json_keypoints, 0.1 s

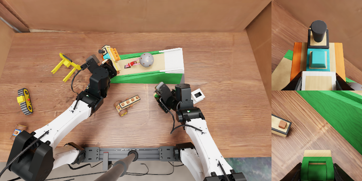R 276 -154 107, 52 43 -74, 71 -70 10, 31. L 417 101 203, 93 -5 -35, 19 -77 61, 31. Camera 53 -33 850, 33 0 -95, -1 -100 0
{"right": {"points": [213.1, -205.0, 195.6, 257.8, -135.9, 104.5, 294.1, -171.7, 109.6]}, "left": {"points": [304.6, 106.3, 245.9, 421.6, 81.0, 219.0, 411.7, 120.5, 187.7]}}

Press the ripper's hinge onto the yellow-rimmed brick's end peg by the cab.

{"right": {"points": [203.6, -207.4, 194.9, 261.5, -141.1, 112.8, 274.7, -156.2, 112.3]}, "left": {"points": [299.1, 100.6, 237.7, 415.9, 100.1, 208.6, 410.9, 114.0, 195.1]}}
